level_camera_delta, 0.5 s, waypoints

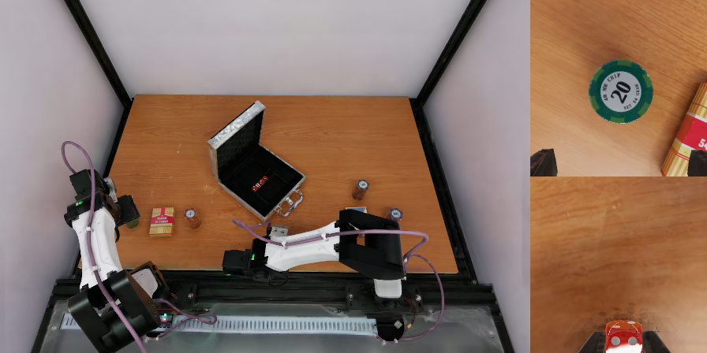R 18 909 279, 13 91 40, 97 -4 -23, 14. L -411 817 373, -19 91 37, 88 -1 47, 58. Camera 934, -1 85 52, 100 1 0

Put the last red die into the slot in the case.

R494443582500465502486 L500500500500500500501
